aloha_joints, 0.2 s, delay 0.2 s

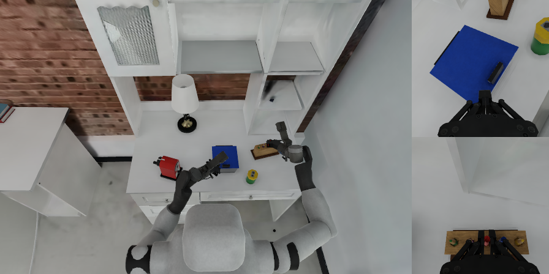R joints 41 54 -30 -82 56 52 6, 612 -361 120, 73 18 -66, 24 -97 0, 7. L joints -23 2 32 -114 47 68 -65, 456 -62 136, 56 -52 -65, -79 -55 -25, 0. Camera -96 25 1195, 57 -2 -82, -2 -100 1
[-0.400, 0.029, 0.558, -1.983, 0.824, 1.190, -1.132, 0.00, 0.707, 0.934, -0.517, -1.434, 0.982, 0.909, 0.100, 0.10]

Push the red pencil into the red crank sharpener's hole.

[-0.400, 0.029, 0.558, -1.983, 0.824, 1.190, -1.132, 0.00, 0.831, 0.945, -0.486, -1.468, 1.013, 1.058, 0.092, 0.00]
